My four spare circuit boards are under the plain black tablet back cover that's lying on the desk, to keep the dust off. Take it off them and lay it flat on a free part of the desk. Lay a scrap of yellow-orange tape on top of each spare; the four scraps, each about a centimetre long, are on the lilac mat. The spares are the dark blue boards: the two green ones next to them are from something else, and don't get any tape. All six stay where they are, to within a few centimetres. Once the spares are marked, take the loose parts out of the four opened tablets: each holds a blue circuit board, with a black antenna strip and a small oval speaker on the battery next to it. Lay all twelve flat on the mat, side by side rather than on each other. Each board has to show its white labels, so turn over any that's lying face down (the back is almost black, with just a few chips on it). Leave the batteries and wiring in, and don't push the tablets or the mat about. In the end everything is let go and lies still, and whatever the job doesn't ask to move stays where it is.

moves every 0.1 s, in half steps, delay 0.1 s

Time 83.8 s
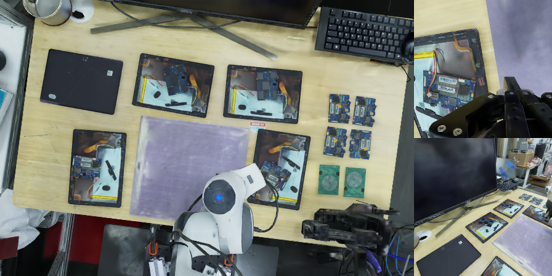C590 R523760222520598495407521530000e489608153

R500494497
R498498496
R498500496
hold
hold
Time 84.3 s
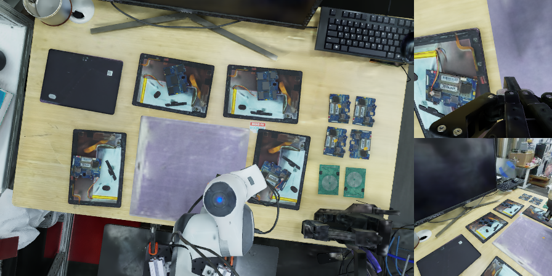C590 R524759221520598495407521531000e489608151

hold
hold
R476500499501496506500
R454500495503494512500
R414502488505490524500
R382502484507486530500
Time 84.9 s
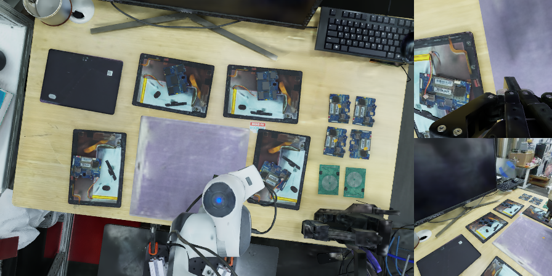C590 R518759220515599495406515530000e488608151

R382520484510484530528
R395538487510484523528
R436548492508490513524
R470552497505494506516
R492546504503496502507
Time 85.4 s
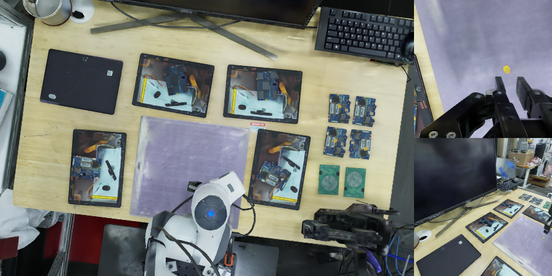C590 R500764217500600500403500524028e485607150

R500540510
R502530511
R500522513
R501516516
R501512516
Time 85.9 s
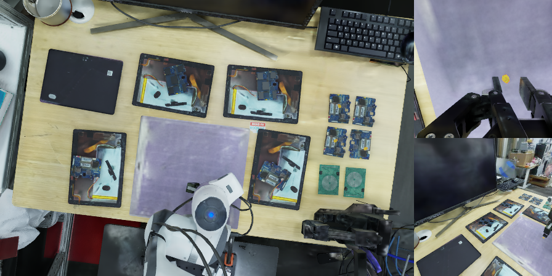C590 R500767216499600500403499523028e485609154

R501512516
R501512516
R500512513
R499510512
R498506509
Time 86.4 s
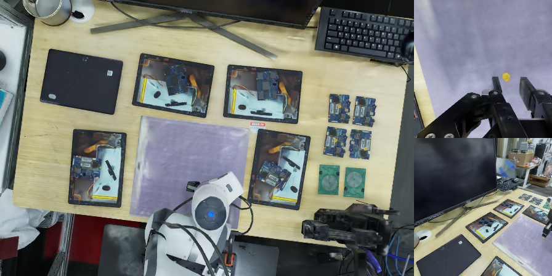C590 R500769217499600501403499523028e485609156

R499502504
hold
R501496498
R502496497
R502496497
R502496497
R502496497
R501496498
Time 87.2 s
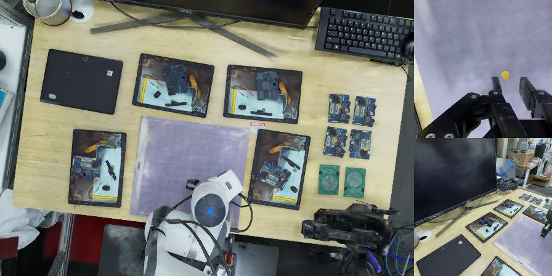C590 R500769218499600501403499523028e485610157

R500496497
R498496499
R498496499
R500496497
R500496497
hold
R500498497
R499500494
R499500494
R500500497
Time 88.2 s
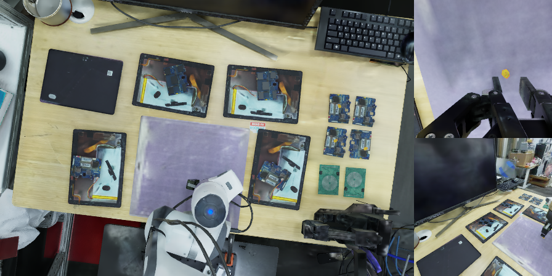C590 R500769218499600501403499523028e485610157

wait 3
R501506498
R504512498498500499500
R504512498
R503518500
R502524501
R502528501
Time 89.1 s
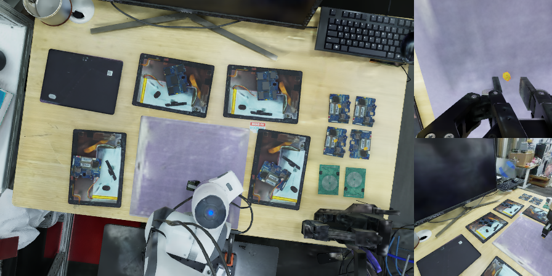C590 R500769217499600501403499523028e486610157

R502532504
R502534507
R501534508
R503534510
R502536511
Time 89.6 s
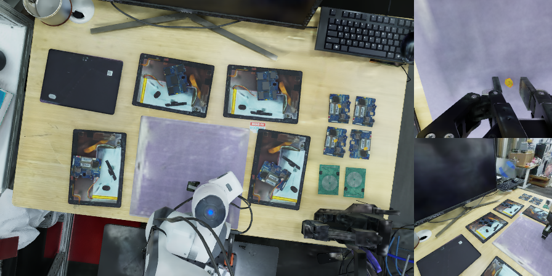C590 R501772216500600500403500523028e486611160

R500534513
R499536514
R499536514
R500500500
hold
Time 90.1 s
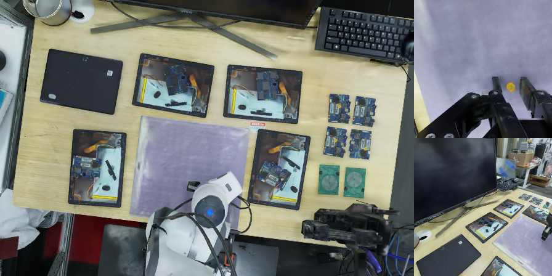C590 R501774216500600500403500523028e486612162

hold
hold
R500500500500500500488
R500504500500500500488
R500504500500500500491
R500504500
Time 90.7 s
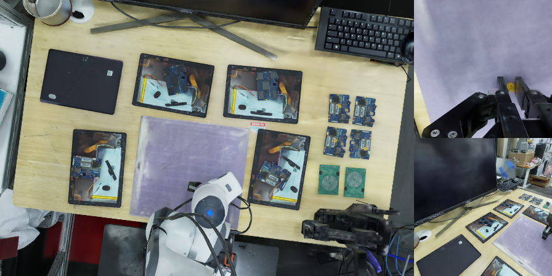C590 R501773216500600500403500523016e486612161

R500504500
R500504500
R500504500
R500504500
R500504500
R500504500
R500520500
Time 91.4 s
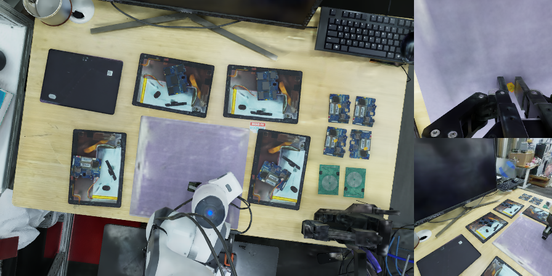C590 R501773216500600500403500523016e486612161

R500522500
R500522503500500500484
R500520503498500499484
R499518502497500500487
R496518502497498500491
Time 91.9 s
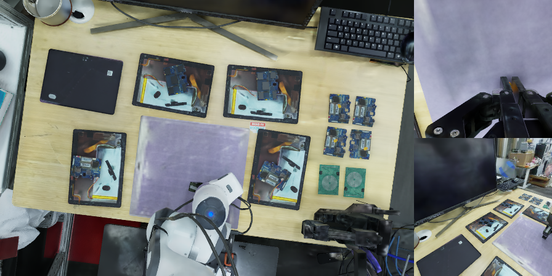C590 R501773216500600501403500523009e487612161

R496518502497498500491
R496520502497498500491
R496520502
R496520502
R500500500500500500491
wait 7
R500492500
R500484500
R500480500
R500474500
R498476499
R500478497
R499482494
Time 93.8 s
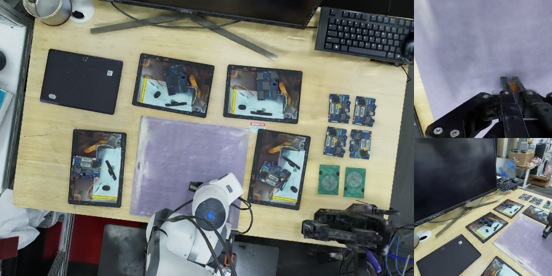C590 R501772217500600503403500523009e486611160

R499484494
R499486494
R499488494
R500488497
R501492498
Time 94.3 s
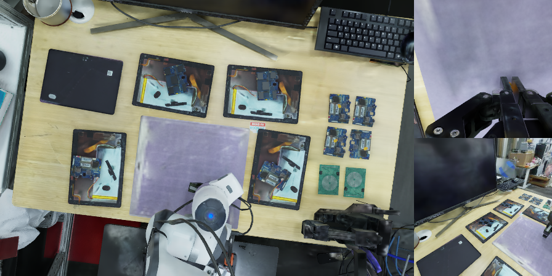C590 R501771216500600501402500522009e486610158

R498496499
hold
R496502499
R497502500
hold
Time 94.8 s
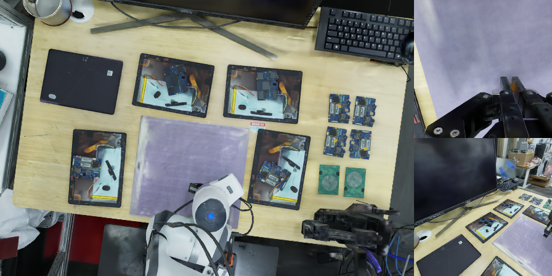C590 R501770216500600501403500523009e486610157

hold
hold
R502488501
R500474503
R520456513501504498491
R542442524501510496491
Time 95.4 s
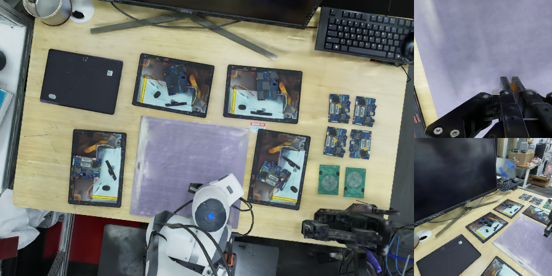C590 R502768216500600501403500523009e486609155

R585448546503520492491
R623460567503528490491
R651480578502532487491
R667496584501536486491
R672512591501536486491
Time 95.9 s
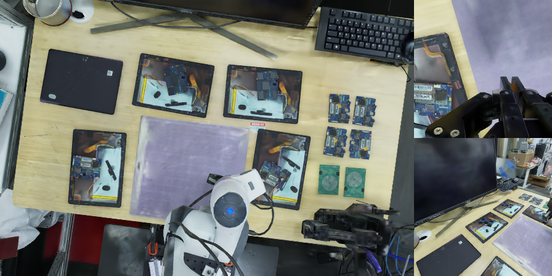C590 R522758225507600504408505539009e489609153

R671524595501536486491
R671530598501536486491
R671532598501536486491
R673530599502536487491
R673530599504534485491
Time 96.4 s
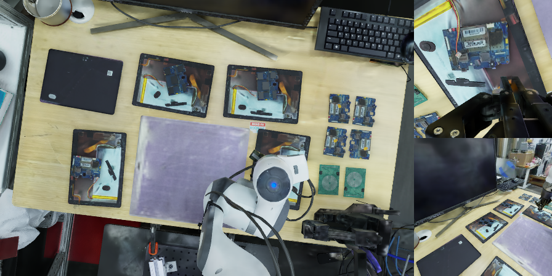C590 R552757240517598504421511560009e496615166

R675530600505534486491
R672532601505536486491
R671534602507536488491
R671536605508536489491
R670538607511536488491
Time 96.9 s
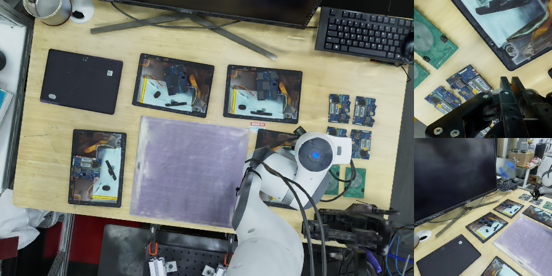C590 R583756255529596504438516577009e504628179

R670540607511536488491
R668544606513536490491
R668546606513534490491
R647554597513528492491
R627562587512524494491
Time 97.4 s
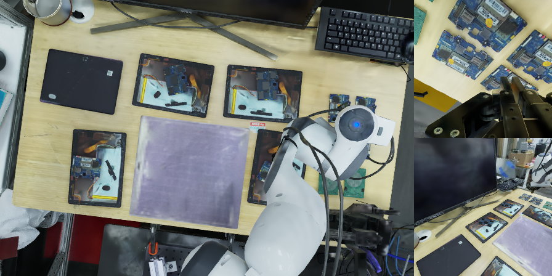C590 R613755269538592503458514590009e514645190

R590576567510516497491
R560584553508512499491
R534582538506506502491
R517576528505504504491
R508566519504502505491
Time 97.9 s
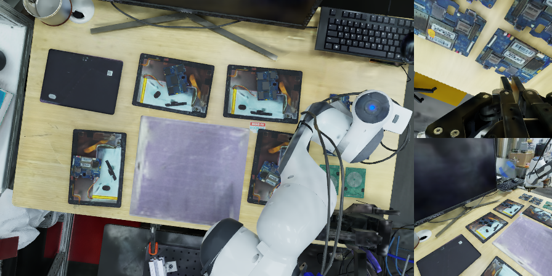C590 R625763277542591503466513593009e521661195

R505556514504502505491
R506548509502502507516
R505542506502500507516
R505538506502500507516
R504536505502500507507
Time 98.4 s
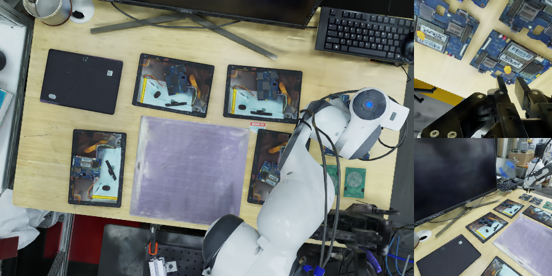C590 R625765278543590503466513593025e522664195

R502524504502500507500
R499510504502500507500
R482498484506508509508
R463488462509516512508
R427490423514534518505
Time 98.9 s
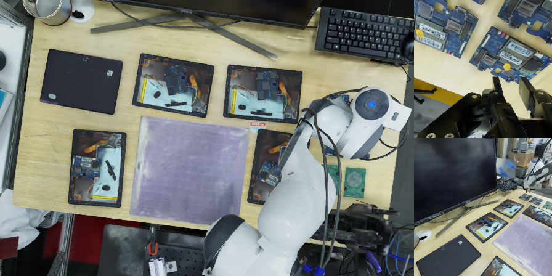C590 R625764278542591504469511594033e521661195

R395492389518546523500
R369498365521556526500
R351502351521560526500
R343504343521562526500
R338502339519564524500
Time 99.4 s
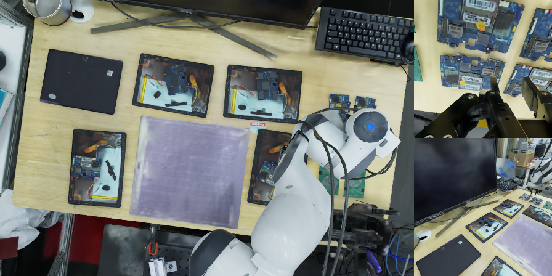C590 R610763258531595500502499600033e513645190

R340502340519564524500
R341498341518566523500
R343498345516566522500e434396418
R347496348514566521500
R357500363513560520500
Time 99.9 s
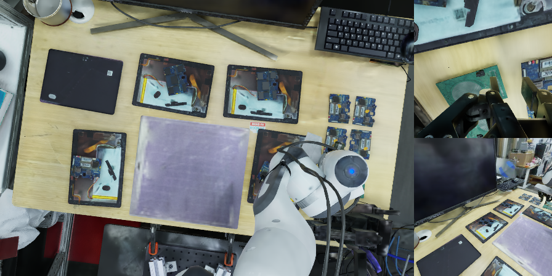C590 R586763231516599497544496590033e504627180

R371506379512554517500
R405516414510538510500
R435524444508526506500
R462524471506514502500
R478522489506508499500
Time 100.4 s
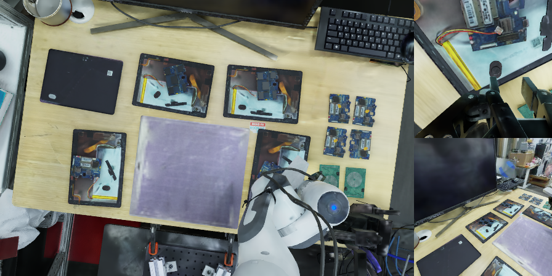C590 R571766215507600496564498576033e499619172

R487516498507504498500
R489512502505502496500
R492512501
R493510500
R494510501
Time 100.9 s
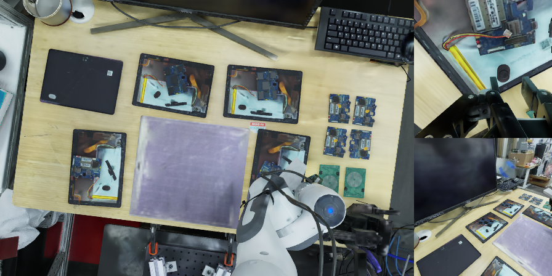C590 R570767215507600497565498576033e499619172

R494510501
R493510500
R496506499
hold
hold
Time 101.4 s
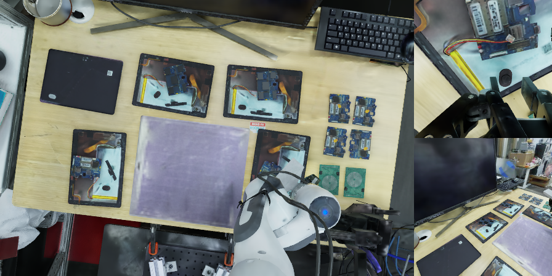C590 R569768215508600498566496575033e499619172

hold
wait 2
R502506501502496501500
R502512504502492501500
R502512504502492501500
R503516502499492502500
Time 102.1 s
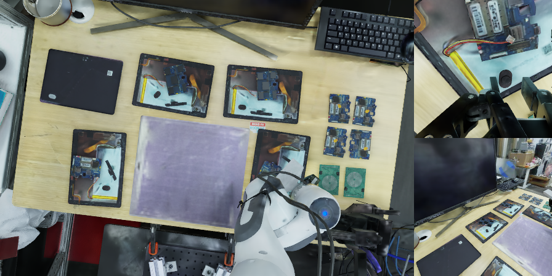C590 R569769215508600500565495576033e499620172

R503518502
R503518502
R505520504
R506522505
R508520506
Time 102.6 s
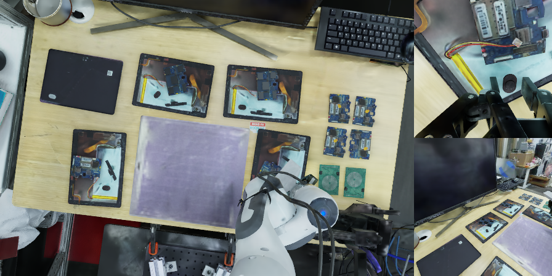C590 R568772215507600499564496577033e500621173

R508522506
R500500500500500500500
hold
R498498499
R498496499
R498494499
R498496499
R500496497500500500467
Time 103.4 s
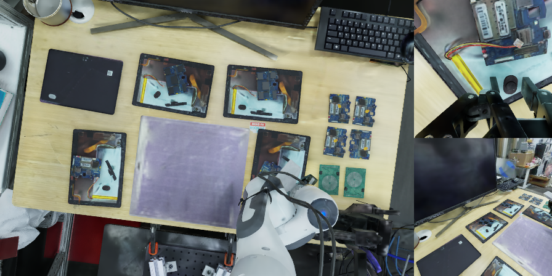C590 R568772215507600500564496577033e501621173

R500496497500500500467
R500496497500500500470
R500496497500500500480
R500496497500500500485
R500496497500500500485
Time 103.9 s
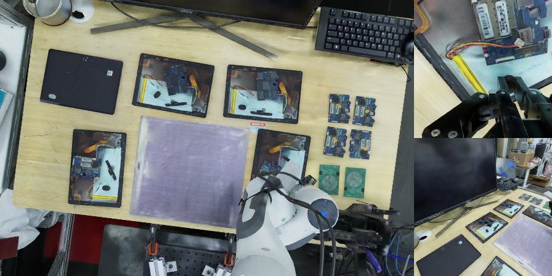C590 R568772214507600500564495577015e501621173

R500496497500500500485
R500496497
R500496497
R498496499
R497498500
R494498501
R494498501
R496498502
hold
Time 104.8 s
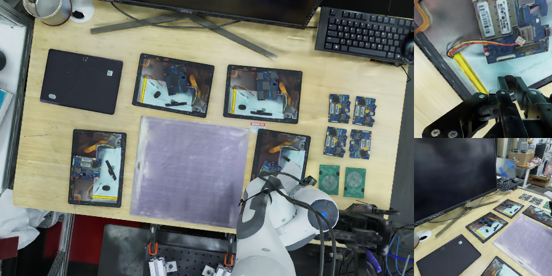C590 R568771214507600500564496577015e500620173

hold
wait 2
R500486500
R500472500
R473464490
R444462478496498502490
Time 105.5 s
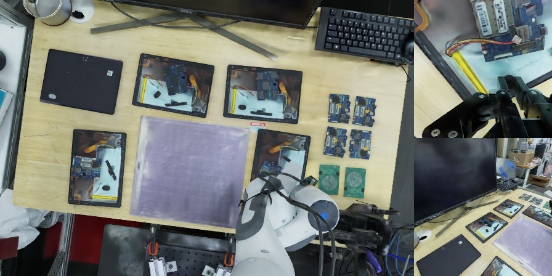C590 R569769215508600501564494577015e498619170

R398470459495498504490
R364478445494498505490
R339486435495500504490
R330488433498500503490
R332490434500500503490
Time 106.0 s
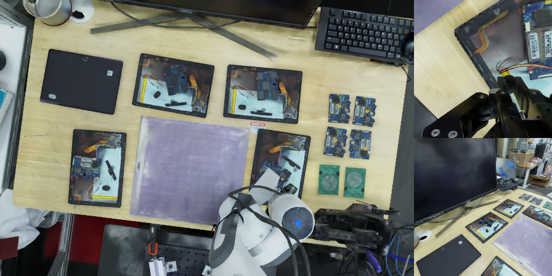C590 R547766205507600495562499579015e493612160

R335492439
R362494451505502504490
R386498462505502504490
R426506479506502502490
R454516491
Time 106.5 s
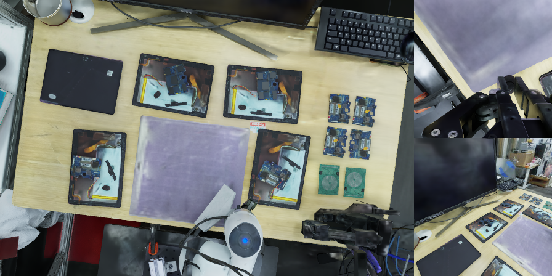C590 R521767194504600494560502580015e492607145

R482522501
R496526505
R508526509
R514526508498500493490
R518520506498500493518
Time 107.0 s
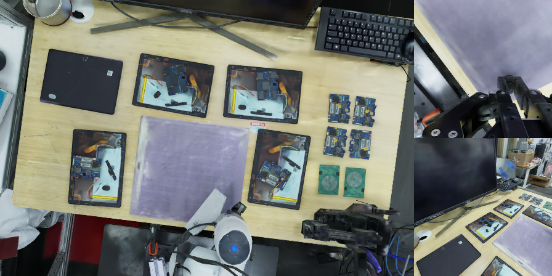C590 R516770193503600497562501579015e491607146

R520514507498498493518
R520508510499498494518
R519504512499498494509
R519490512
R519476512
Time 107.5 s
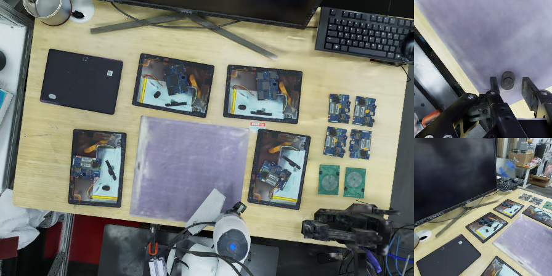C590 R516771193504600496561501579033e490607149

R536464529
R550454547500502500500
R582460581500502503500
R607470607501498506500
R628482626499496504500
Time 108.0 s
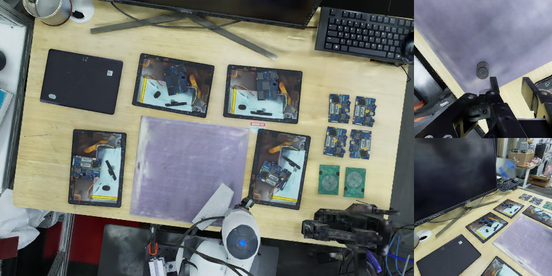C590 R525765201503600499562499579033e491608149

R643496637496492502500e477552648
R652508641494490501500
R651520635492490501500
R639528624492492504500
R628532616492494504500
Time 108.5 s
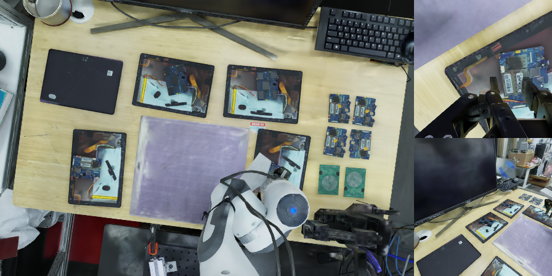C590 R550762226502600503559497581033e490614166

R596538589494496505500
R567544567494496505500
R537544540494498505500
R518540523494498505500
R508530513496498505500
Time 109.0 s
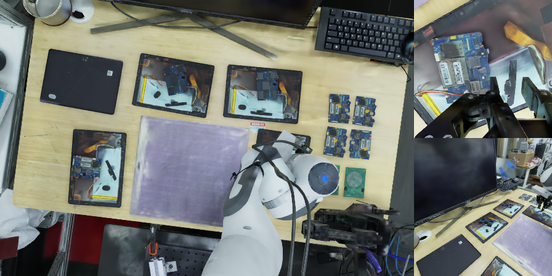C590 R562766237502600501557498582033e494623179

R504520508496500505500
R505512506
R505508506
R505508506
R505508504
